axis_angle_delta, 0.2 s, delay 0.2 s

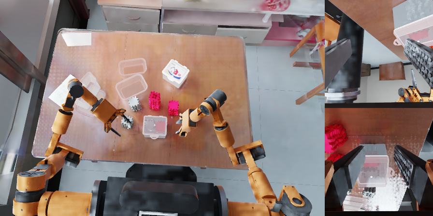R 349 -71 174, -1 25 -97, -100 -1 1, 41. L 327 189 170, -39 -59 -71, 83 -55 0, 70. Camera 68 -2 1376, 30 1 -95, 6 -100 1

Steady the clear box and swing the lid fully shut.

right position: 0.2 -5.4 1.2; rotation: -1.00 0.03 -0.08 3.9; gripper: 7.2
left position: 0.0 0.0 0.0; rotation: 0.76 -0.48 -0.44 0.1; gripper: 7.2
